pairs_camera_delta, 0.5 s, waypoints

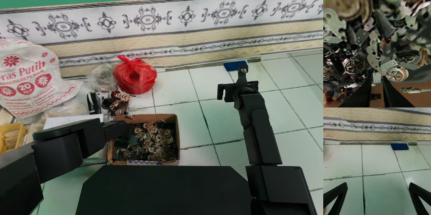R 302 -93 616, 10 -47 88, 99 -7 -15, 99. L -217 193 801, -26 47 84, -12 85 -51, 18. Base. Camera 835, 1 -50 -86

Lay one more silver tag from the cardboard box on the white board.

R: position x=+0 y=+0 z=+0 | L: position x=-1 y=-1 z=+2 rotation rx=+0.6 ry=-0.1 rz=-0.3 grip=-10 | base forward=+0 left=+0 turn_left=+0.1
